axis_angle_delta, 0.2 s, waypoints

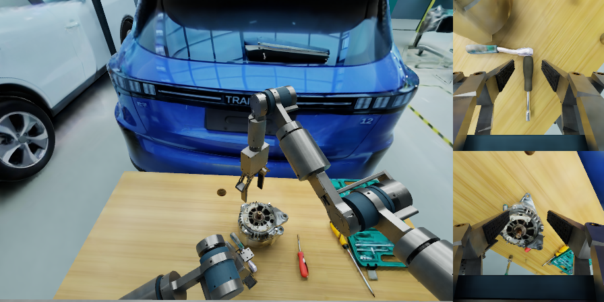R 513 -97 184, -2 -4 -100, 67 -74 2, 73. L 302 -71 49, 18 -28 -94, -84 -55 0, 54. Base. Camera 50 -1 818, 73 0 -68, 0 -100 1

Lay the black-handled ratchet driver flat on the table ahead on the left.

right position: 0.0 0.0 0.0; gripper: 7.5
left position: 0.0 -0.1 -0.3; gripper: 5.4
base: 0.0 0.0 0.0
